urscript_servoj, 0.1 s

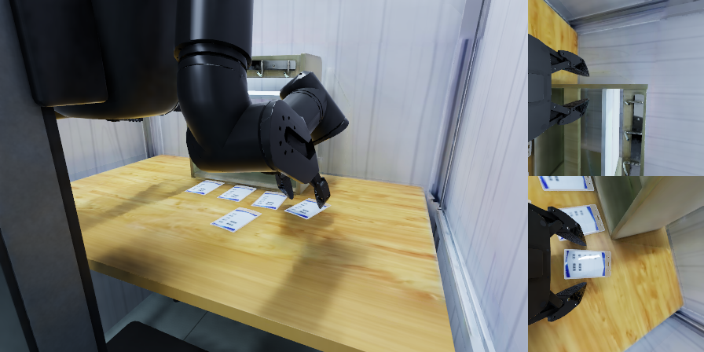R joints 16 -7 -9 -126 -65 73 -58, 324 -263 15, 39 -13 -91, -32 -95 0, 87. L joints 41 16 -13 -141 5 9 21, 387 176 246, 99 -2 -12, -2 -100 1, 55. Camera -373 -448 329, 87 39 -31, 41 -91 0
servoj([0.2812, -0.1269, -0.1611, -2.1950, -1.1289, 1.2758, -1.0155]) # right
rq_move(14) # right
servoj([0.7168, 0.2804, -0.2264, -2.4552, 0.0862, 0.1647, 0.3628]) # left
rq_move(102) # left

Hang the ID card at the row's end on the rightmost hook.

servoj([0.2933, -0.1802, -0.1237, -2.1753, -1.1647, 1.2058, -1.0279]) # right
rq_move(105) # left
